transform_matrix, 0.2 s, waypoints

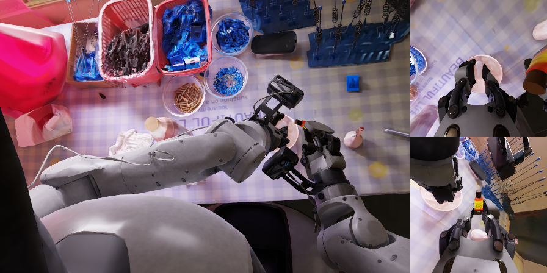R 296 -196 103, 91 28 -31, 42 -61 67, 18. L 309 -129 42, 36 -28 -89, -62 -79 0, 12. Camera 136 -181 861, 18 27 -95, 4 -96 -26
right matrix: 0.000 0.419 0.908 0.296 0.740 -0.611 0.282 -0.196 0.672 0.672 -0.311 0.103; gripper: 0.018
left matrix: 0.701 -0.617 0.357 0.309 -0.551 -0.787 -0.278 -0.129 0.453 -0.002 -0.892 0.042; gripper: 0.012

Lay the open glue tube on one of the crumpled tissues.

right matrix: 0.000 0.419 0.908 0.296 0.740 -0.611 0.282 -0.196 0.673 0.672 -0.310 0.103; gripper: 0.000
left matrix: 0.701 -0.617 0.358 0.308 -0.548 -0.787 -0.285 -0.130 0.457 0.004 -0.889 0.039; gripper: 0.025
